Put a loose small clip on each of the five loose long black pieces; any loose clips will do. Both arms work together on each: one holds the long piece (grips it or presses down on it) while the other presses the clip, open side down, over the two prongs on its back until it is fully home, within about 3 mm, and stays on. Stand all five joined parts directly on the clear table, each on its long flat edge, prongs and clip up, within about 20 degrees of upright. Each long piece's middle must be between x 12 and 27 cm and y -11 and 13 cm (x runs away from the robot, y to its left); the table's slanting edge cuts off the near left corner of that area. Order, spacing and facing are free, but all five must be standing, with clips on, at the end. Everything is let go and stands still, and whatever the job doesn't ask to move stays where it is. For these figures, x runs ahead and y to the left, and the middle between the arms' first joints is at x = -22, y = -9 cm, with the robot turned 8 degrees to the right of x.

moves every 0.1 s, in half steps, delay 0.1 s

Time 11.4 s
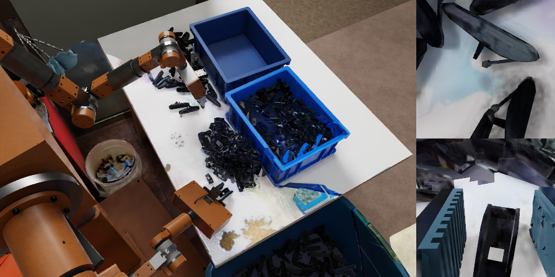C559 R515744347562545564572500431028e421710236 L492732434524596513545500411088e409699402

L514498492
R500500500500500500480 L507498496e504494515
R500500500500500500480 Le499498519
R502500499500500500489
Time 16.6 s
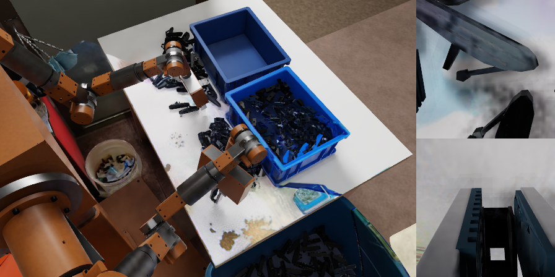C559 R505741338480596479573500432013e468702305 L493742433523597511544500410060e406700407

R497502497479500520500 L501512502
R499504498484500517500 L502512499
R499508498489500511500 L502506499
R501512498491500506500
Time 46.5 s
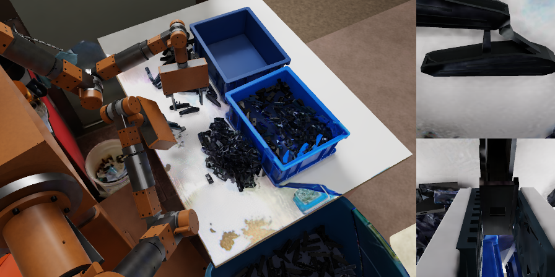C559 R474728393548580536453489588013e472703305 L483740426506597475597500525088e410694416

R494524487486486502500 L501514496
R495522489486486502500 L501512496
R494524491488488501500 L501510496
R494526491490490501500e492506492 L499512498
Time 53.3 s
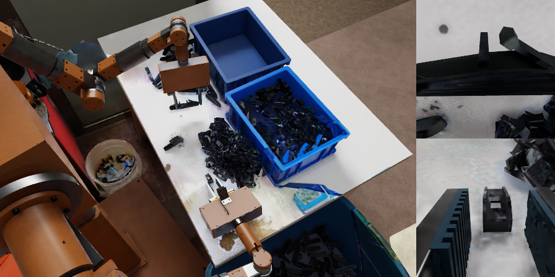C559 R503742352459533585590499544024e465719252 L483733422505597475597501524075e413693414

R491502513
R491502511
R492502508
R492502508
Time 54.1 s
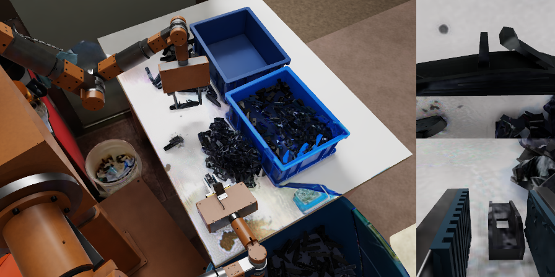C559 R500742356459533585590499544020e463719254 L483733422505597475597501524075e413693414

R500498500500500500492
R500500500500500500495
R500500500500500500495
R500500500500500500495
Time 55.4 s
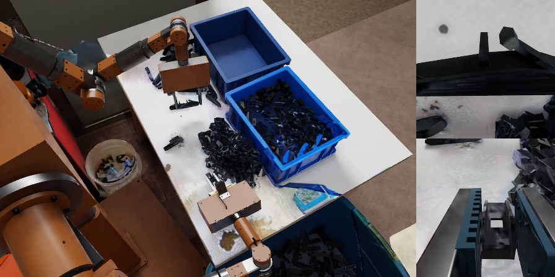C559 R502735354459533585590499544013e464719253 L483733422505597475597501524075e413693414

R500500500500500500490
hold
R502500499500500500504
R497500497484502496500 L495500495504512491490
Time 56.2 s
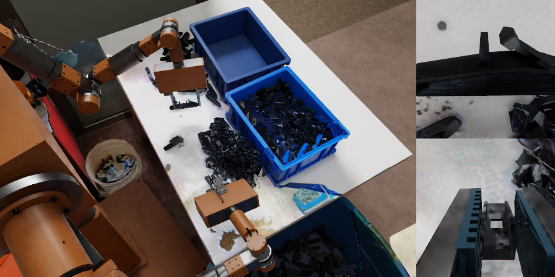C559 R501735352464553577592505540013e466719253 L482731420513597479599488506075e408697414

R494494493464504491490 L486496487510530483490
R493492498466504490490 L487496489510530483490
R493492498466504490504 L489496489511530480490
R493492498466504490500 L488496487511530480490
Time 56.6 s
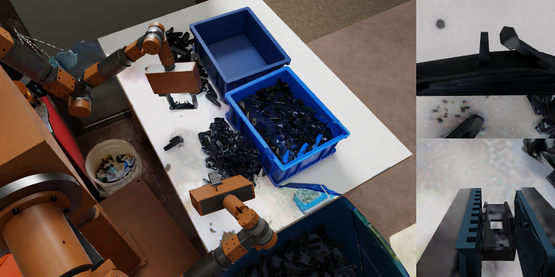C559 R499735350471576558593510534013e473718260 L480730417524596483594473479075e399703415

R493494498466504490500 L486496487510532483490
R493496496466504490500 L487494489510532483490
R495498495466506490500 L487494489512530482490
R495498497466506490500 L487496489512530482490
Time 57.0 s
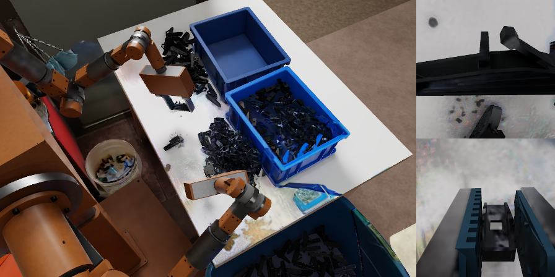C559 R497734348477589539595512528013e479716269 L478729415532593484584464458075e392706418

R493498498464504491500 L486496487511530480490
R493498496465504493500 L486494487511530480490
R493498496467504492500 L486496487510530483490
R493500496466504490500 L489496489510530483490
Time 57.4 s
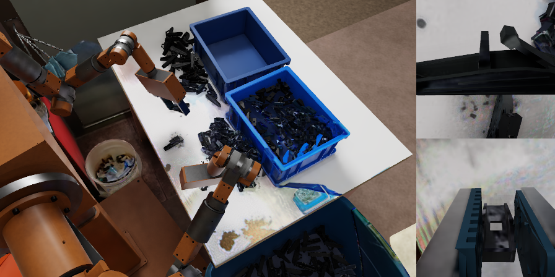C559 R496734347484598515597513521013e484712281 L476727412542589483566458438075e383709422

R493500496464504491500 L487496489512530482490
R493500496464504491500 L487496489512530482490
R493502496465504493500 L486494487510530483490
R492504494465504493500 L487494489510530483490
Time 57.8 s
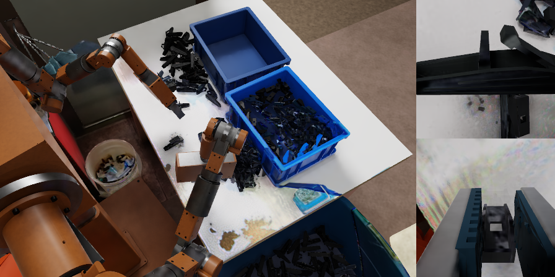C559 R494735345490599489598511514013e487707291 L474726409550584480544456422075e374710426

R492504494464504491500 L487496489511532480490
R493504496464504491500 L486496487511530480490
R493504496464504491500 L484496488512530482490
R492504494467506492500 L486496487512530482490
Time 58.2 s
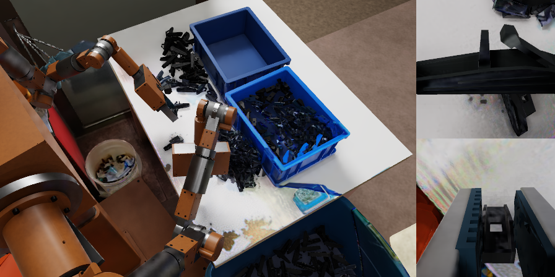C559 R493737343496592460599508508013e487701302 L471724406557578474514459410075e364710432

R492504494467506492500 L487496489510530483490
R495506495471504493500 L487494489510530483490
R495508497478502496500 L487494489512530482490
R498510499487502497500 L486496487512530482490
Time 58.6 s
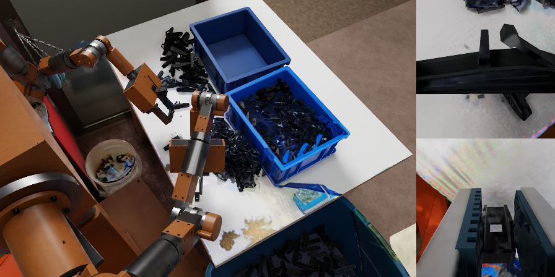C559 R491738342498581442600505503013e485696309 L469722403560572466488466407075e357708437

R498512499491500498500 L487496489512530482490
R499514498 L487496491512530482490
R498514499 L487494491510530483490
R498510499 L487494489509530481490
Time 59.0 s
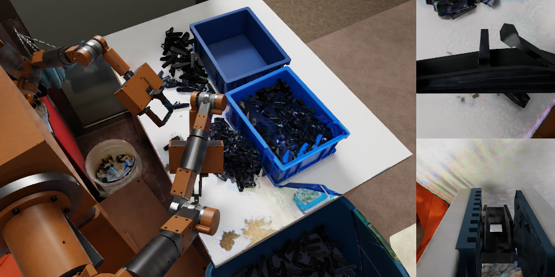C559 R491740341499579438600504503013e484695311 L466721400561567459466476409076e351705443

R500508500 L489496489511530480490
R500504500500500500514 L487496489512530482490
R500500500500500500514 L487496491512530482490
R500500500500500500508 L489494491512528482490
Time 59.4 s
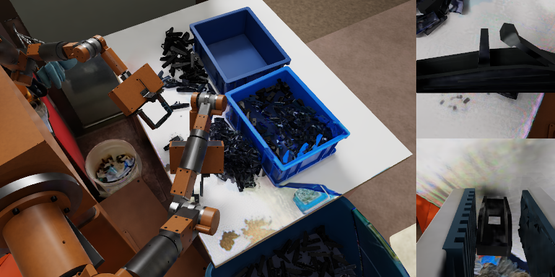C559 R491741342499579439600503503026e484695311 L463720397559562448440491420076e347701449

L489496491510526485490
L492498494506518490490
R500494500 L498498501503506495490
R501490502
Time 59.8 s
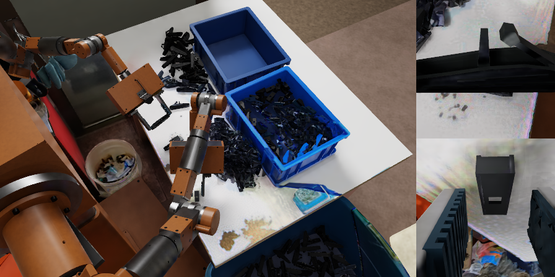C559 R491741342499579439600503503026e484695311 L462719395557560444430499428075e346698453

R499490504
R499490504
R501490502502500499500
R501490502
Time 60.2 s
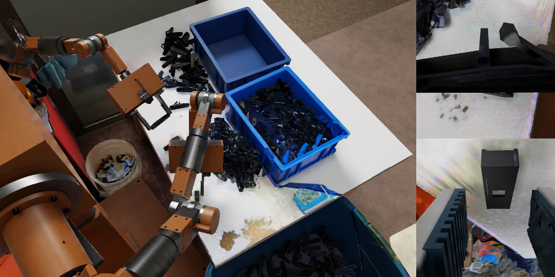C559 R491740342499579439600503503026e484695311 L462719395557560444430500428075e346698453

R501492504
R501492502
R501490502
R501492502
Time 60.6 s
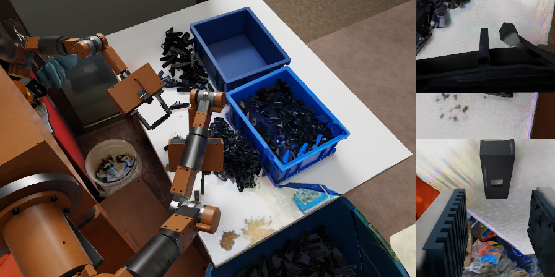C559 R491738342499579439600503503026e485695311 L462719395557560444430500428075e346698453

R501492504515500500500
R501492504529500498500
R503496503531500498518
R501500504531500498518
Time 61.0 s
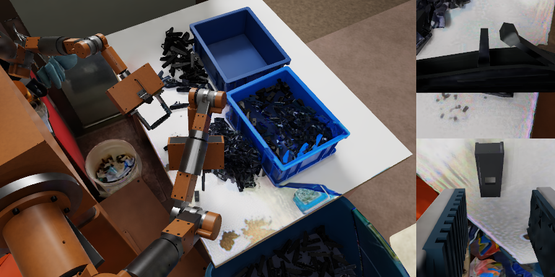C559 R492735344501588453600501504034e485697308 L462719395557560444430500428075e346698453

R501500502518502497510
hold
hold
hold
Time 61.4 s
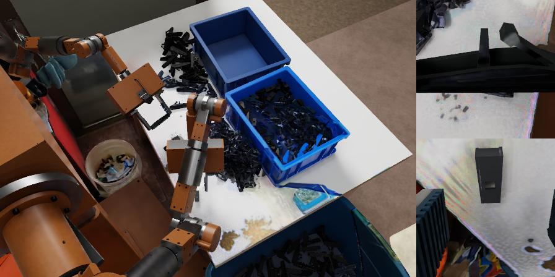C559 R492735344501591459600500503044e485700303 L462719395557560444430500428075e346698453

R499512498501498502483
R497524497501496502483
R495528495501496502490
R497516497
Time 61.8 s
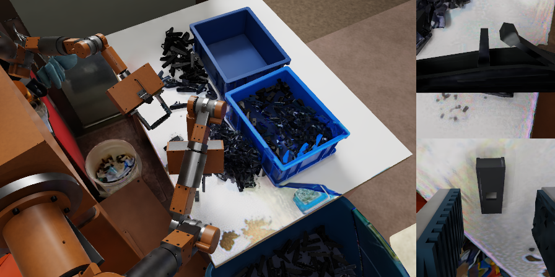C559 R491738344501592460600501504030e484701303 L462719395557560444430500428075e346698453

R498514494
R498520494
R500520492
R500516492
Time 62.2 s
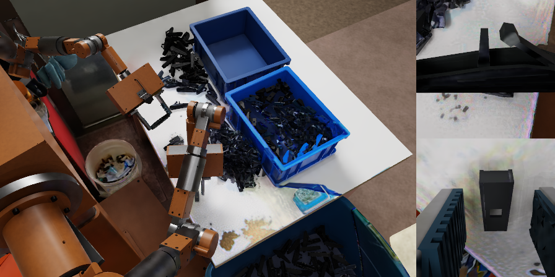C559 R491742343501592461600501504028e484703301 L462719395557560444430500428075e346698453

R500512494
R501510496
R499506498
hold
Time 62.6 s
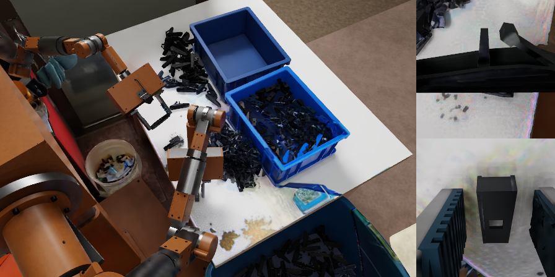C559 R491744342501592461600501504028e483704299 L462719395557560444430500428075e346698453

R500500500500498500480
R500500500500498500480
R500500500500500500489
hold
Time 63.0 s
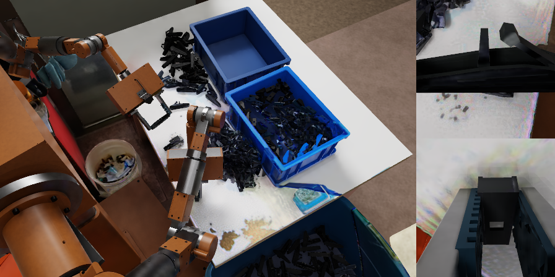C559 R491744342501592460600501505013e483704299 L462719395557560444430500428075e346698453

R500500500500500500495
hold
R499488502500500500504
R500476506
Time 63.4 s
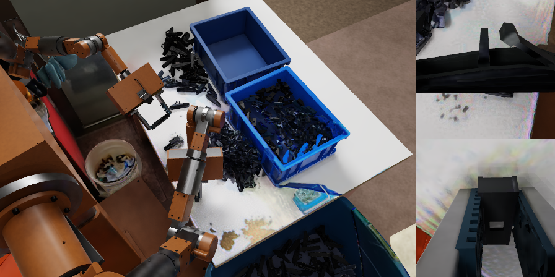C559 R491744342501592460600501505013e483704299 L462719395557560444430500428075e346698453

R500476506
R500474506
R501472504
R502472506
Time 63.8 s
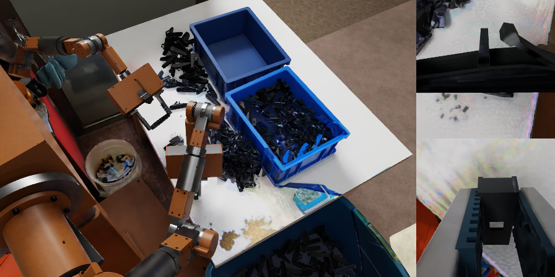C559 R490740342501591460600501505013e484703301 L462719395557560444430500428075e346698453

R499478504
R499488502
hold
hold
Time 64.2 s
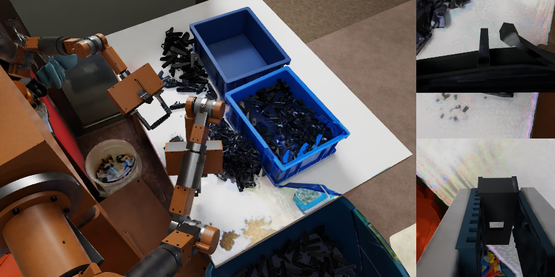C559 R490736343501592460600501505013e484701303 L462719395557560444430500428075e346698453

hold
R501500502500498500500e500500500
R500500508502492501500e500500500
R500498515507484502500e501500502
R499494521510476506500e501498502
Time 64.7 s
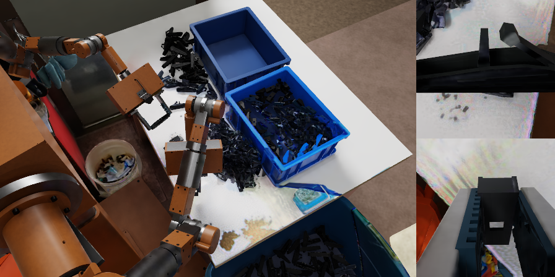C559 R490736344501592461600502509013e485701303 L462719395557560444430500428075e346698453

R500492529512470505500e503498503
R497490536514464507500e503496503
R496488538516456506500e503496503
R493486543518452505500e503496503
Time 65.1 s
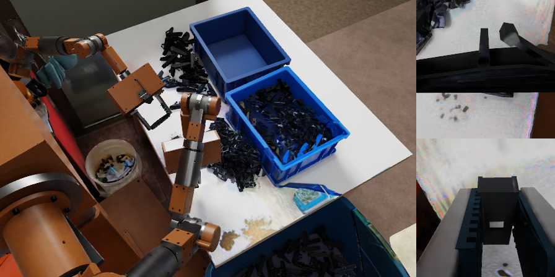C559 R490734351506596473592505538013e485700304 L462719395557560444430500428075e346698453

R490482548518448504500e502496506
R489478551518442504500e502494508
R485476552519438501500e504494507
R481472553518436499500e504494507
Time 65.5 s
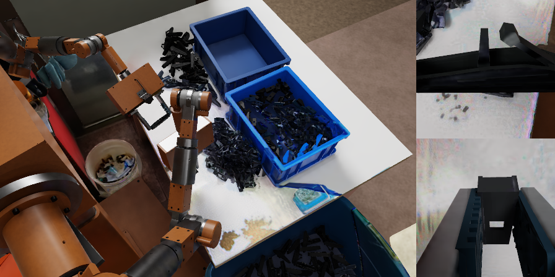C559 R487729362511599491568500573013e486699305 L462719395557560444430500428075e346698453

R479470553518434497500e502494508
R475468554517434495500e502494508
R472466551517434493500e504494507
R467464548518434491500e504494505
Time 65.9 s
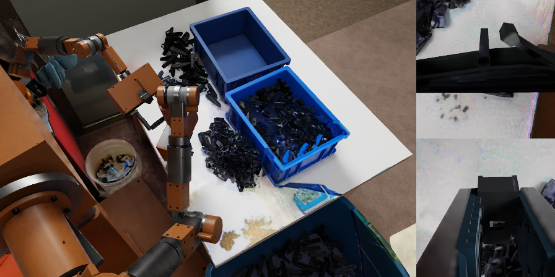C559 R483724372513599508530489595013e486698306 L462719395557560444430500428075e346698453

R465464547518436489500e504494505
R464462543515438488500e504494507
R464462537515440488500e504494507
R463464533515444486500e504496505
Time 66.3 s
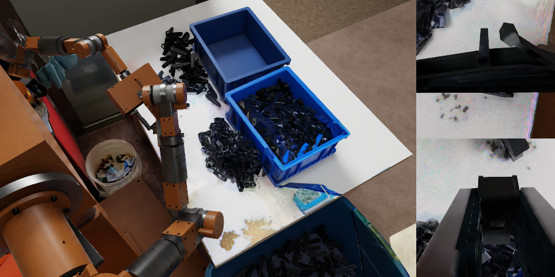C559 R476716382513596527482476595013e487697308 L462719395557560444430500428076e346698453

R464468528512448484500e504496505
R465470524513454486500e504496505
R468472521511460489500e503496503
R473478516509466487500e501496504
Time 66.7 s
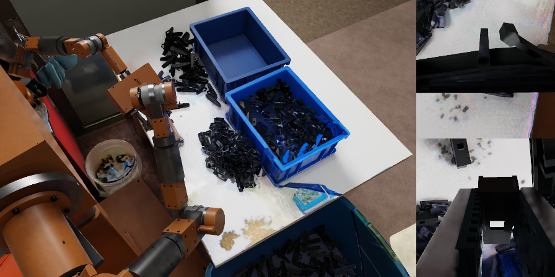C559 R468709388509591540446471579013e487696309 L462719395557560444430500428076e346698453

R478482512508474490500e501498502
R484486509504480493500e501498502
R491492505503488495500e501498502
R496498501e502500499
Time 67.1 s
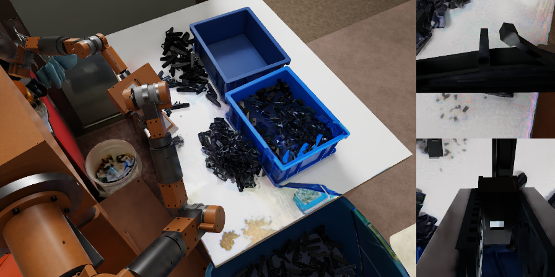C559 R464705390508588546431471566013e488696309 L462719395557560444430500428076e346698453

hold
hold
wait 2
R500508500
R501516502501502502500
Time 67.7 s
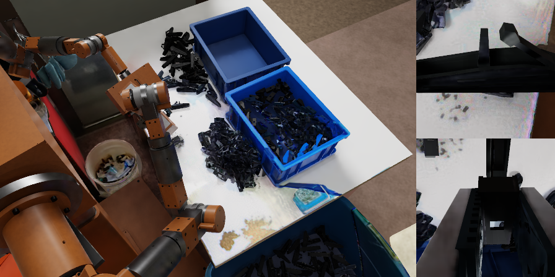C559 R464705390508588547430471565013e488696309 L462719395557560444430500428076e346698453

R500516500
R498516501
R496514501
R496514501
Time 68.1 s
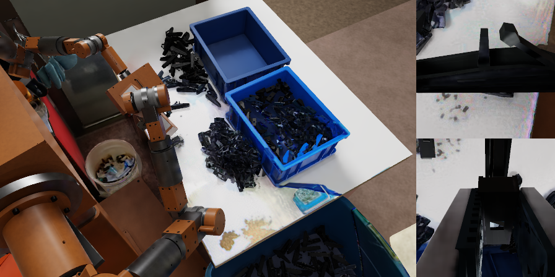C559 R463708391507587548430470565013e488697307 L462719395557560444430500428076e346698453

R498508501
R500508500
R499508502
R499510502
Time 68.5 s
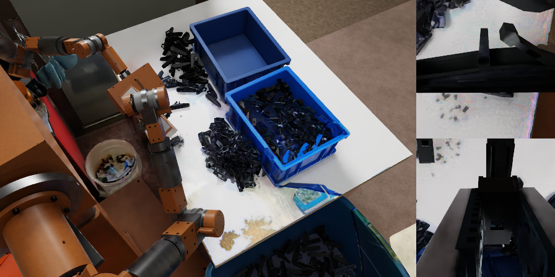C559 R463709391507587548430470565013e487698307 L462719395557560444430500428076e346698453

R499510502
R498508501
R498506501
R498508501
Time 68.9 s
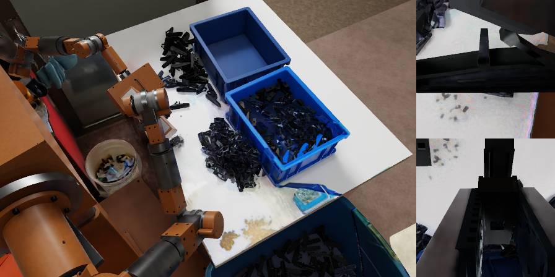C559 R463711392507587549430470565013e487698306 L462719395557560444430500428076e346698453

R498510501
R499510502
R499508502
R498508501
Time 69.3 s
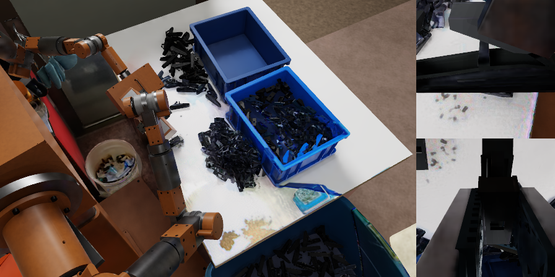C559 R462713392507587549430470565013e486699305 L462719395557560444430500429076e346698453

R498510501
R498506501
hold
hold
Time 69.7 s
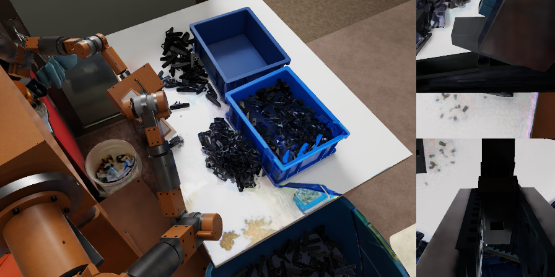C559 R462714393507587549430469565013e486700305 L462719395557560444430500429076e346698453

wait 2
L500500500500500500514
L500500500500500500514
L500500500500500500508
hold
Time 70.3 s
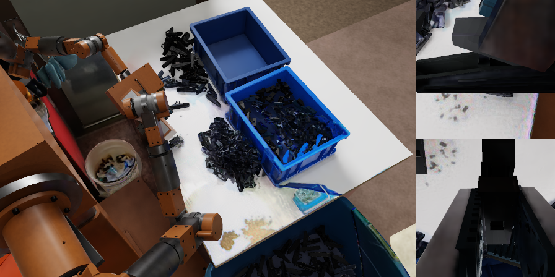C559 R462714393507587549430470565013e486700305 L462719395557560444430500429088e347697454

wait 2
L508508521507506502500e516488514
L523518568524514506500e545468537
L535514607535520505500e566450551
L530502589526516503500e553454542
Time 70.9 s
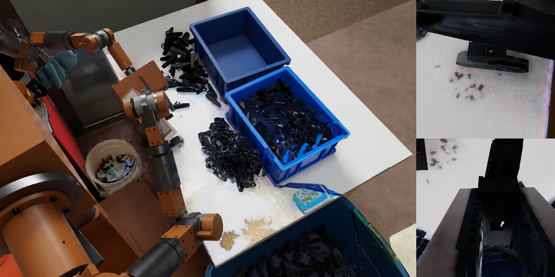C559 R463714393508587549431470565013e486700305 L464722403551568446424505435088e351694457

L518492543510506499500e524476520
L505496509
hold
hold
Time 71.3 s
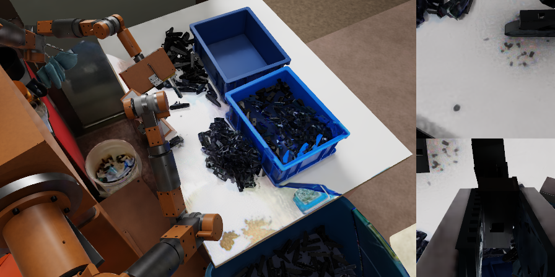C559 R462714392508587548431470565013e486700305 L468721413549572450422511439089e359689462

hold
L504508505505504503500e513498501
L512526520515512508500e539494500
L522542535526522514500e570488500
L530546548534530518500e596478497
L527538555535538522500e611468495
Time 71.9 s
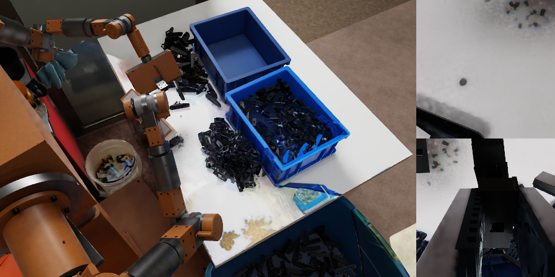C559 R462714392508587548431470565013e486700305 L469731420533585458412511453089e370686461

L523522556535540524500e614458492
L519504553531536523500e603454489
L513492540522530521500e582458490
L509488525514518513500e552470492
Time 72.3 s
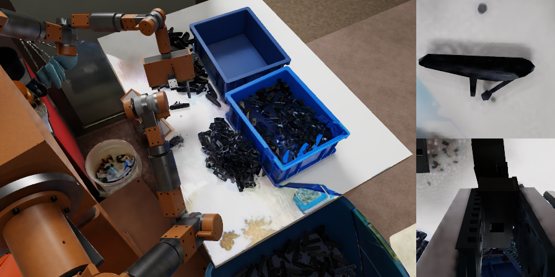C559 R462714392508587548431470565013e486700305 L472734430509595471403503478088e388680460

L505492509505508503500e520488497
hold
hold
hold
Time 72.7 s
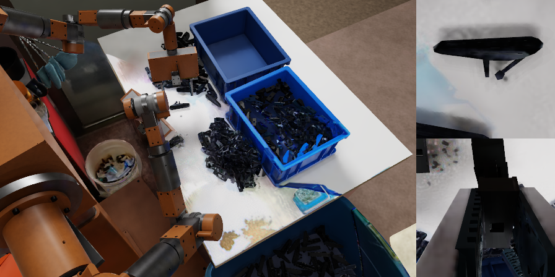C559 R462714392508587548431470565013e486699305 L473732432505597475401501484088e394676459

hold
R498510507497494497500
R493520512494490493500
R492522515494488491500
R493518514496488493500
R495520512496490493500 Le504510491
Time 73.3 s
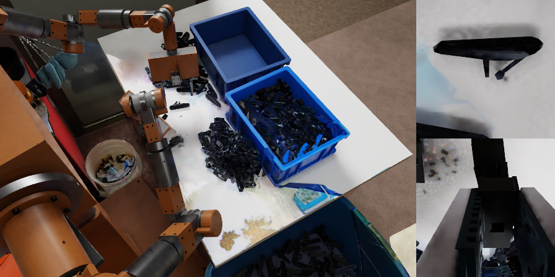C559 R461719394508589545425476561013e486699306 L473732432505597475401501484088e394676459

R497524511494488491500 Le503510489
R495524514494486491500
R495524514494488491500
R498514507496492495500
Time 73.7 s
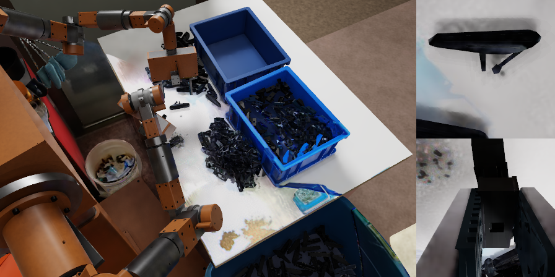C559 R460724397510591541417484554013e486697308 L473733433505597475401501484088e393678458

R496514507496492495500 L501510498500498500500
R497522511495490491500 L502522493500496500500
R495524514494488491500 L502526491501496502500
R495520512494488493500 L500524494501496502500
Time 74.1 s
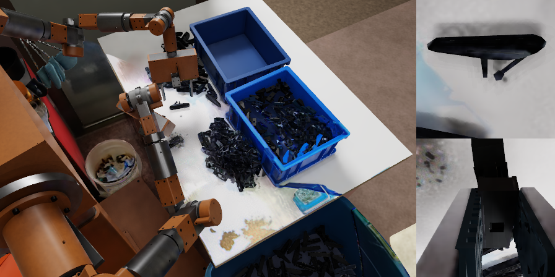C559 R459728399511591539414489549013e486696310 L473735432505597475402501483088e393679457

R497520511495490491500 L500524494
R497524511495488491500e481502505 L500526492500496500500e495524483
R496520509496490493500e478504502 L500522492e497522482
R496520507497494497500 L500520492
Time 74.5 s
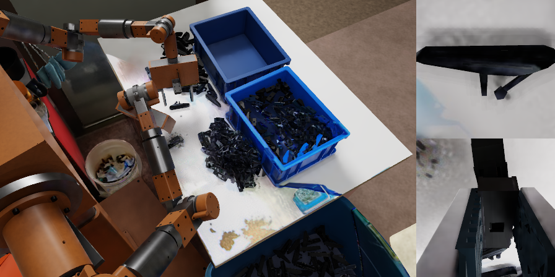C559 R458732402514592537409497541013e484695312 L473741430505597475402500480088e393682455

R496524507497494497500 L501520496
R501524502 L501516498
R501520498 L499514496
R501516498e482514488 L499512496
